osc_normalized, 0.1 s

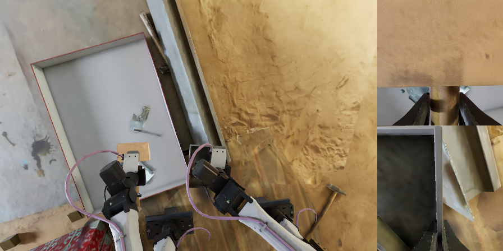R 265 41 204, 8 1 -100, -16 -99 -2, 3. L 275 347 156, 14 2 -99, -6 -100 -3, 25. Camera 475 166 904, -6 -7 -100, -9 -99 8

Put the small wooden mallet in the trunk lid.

[0.006, 0.082, -0.026, -0.004, 0.003, 0.050, 1.00, -0.003, 0.082, -0.021, -0.001, -0.003, 0.009, 1.00]
